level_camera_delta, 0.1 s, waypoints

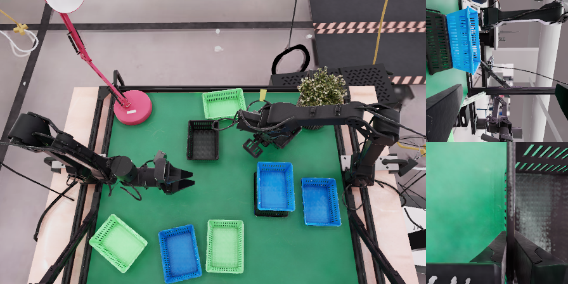R 146 963 436, -1 95 30, 69 -21 69, 3. L -97 865 255, 100 3 -3, 3 -100 0, 77. Camera 1049, -3 92 40, 100 3 0

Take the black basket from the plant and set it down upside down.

R470460440500411506498 L499497499499500498501
